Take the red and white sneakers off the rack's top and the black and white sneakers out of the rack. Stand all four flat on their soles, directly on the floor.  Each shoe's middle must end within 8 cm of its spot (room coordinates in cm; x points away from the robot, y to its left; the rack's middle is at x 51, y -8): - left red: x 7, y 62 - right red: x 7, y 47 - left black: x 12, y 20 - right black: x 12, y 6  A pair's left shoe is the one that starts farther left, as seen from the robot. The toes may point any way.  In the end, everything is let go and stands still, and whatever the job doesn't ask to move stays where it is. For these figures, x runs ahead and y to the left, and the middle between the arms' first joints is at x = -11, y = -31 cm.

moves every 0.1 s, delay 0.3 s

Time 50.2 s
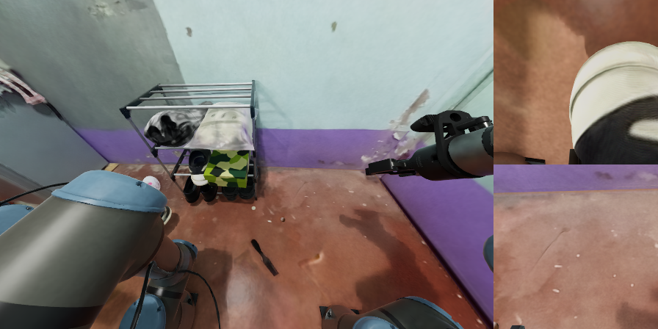C546 R598586314503586550600501492087 L360653273536593489501512599018

L501527499
L501514499
L501506499
L500500499500500499523
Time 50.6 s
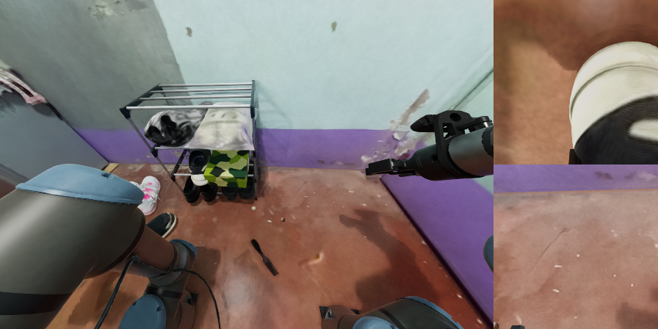C546 R598586314503586550600501492087 L358669272536593489502511599018

L501500499500500499523
L500500500500500500523
L500500500500500500512
hold
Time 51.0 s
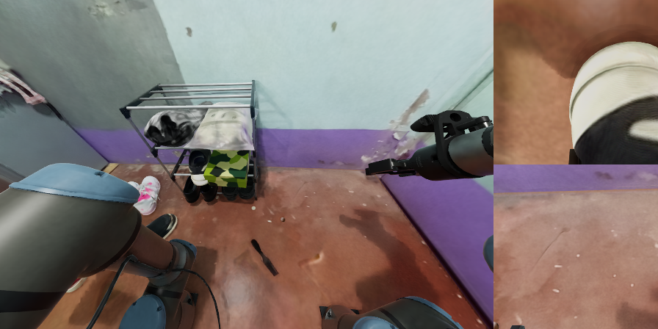C546 R598586314503586550600501492087 L359671272536593489502511599023

hold
hold
hold
hold
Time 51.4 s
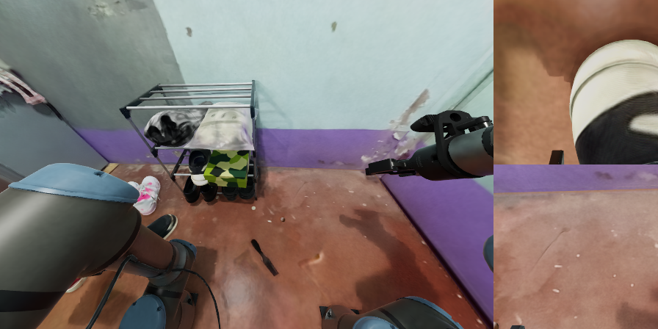C546 R598586314503586550600501492087 L359671272536593489502511599041

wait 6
L497490501
L493480503
L488463507500498500500
L487454510500496500500
L507449525502485499500
L528452538505475499500
L546456549506466498500
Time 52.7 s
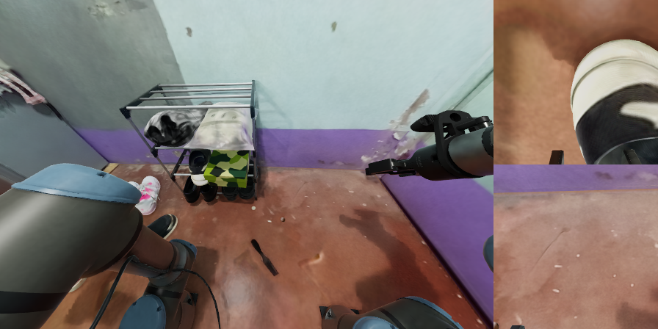C546 R598586314503586550600501492087 L356663273537592489501511599041

L548458550506464498500
L550459551506463497500
L550460551507463498500
L550460551507463498500
